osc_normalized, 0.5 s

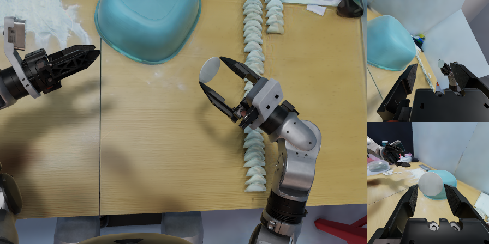R 294 -139 172, 66 74 -13, 75 -65 9, 50. L 331 61 171, 43 -90 -1, -43 -21 88, 66. Camera 147 -3 703, 13 -15 -98, -3 -99 15

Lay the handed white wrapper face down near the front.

[0.083, 0.131, 0.073, 0.058, -0.140, 0.130, -0.18, 0.021, -0.088, 0.047, -0.139, 0.065, -0.096, -0.60]
